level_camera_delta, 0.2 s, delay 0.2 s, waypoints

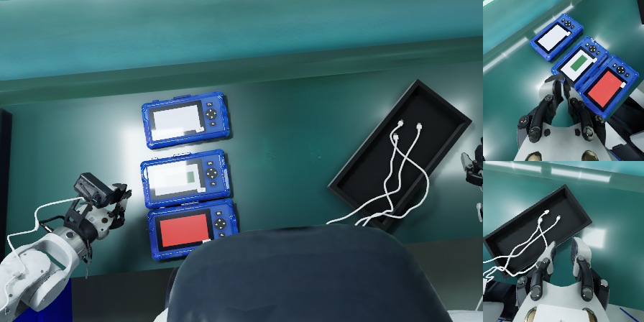R 503 892 164, -19 70 69, 96 0 27, 28. L -253 900 82, 48 57 66, 81 1 -59, 0. Camera 1036, 0 99 17, 100 0 0

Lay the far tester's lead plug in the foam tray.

done
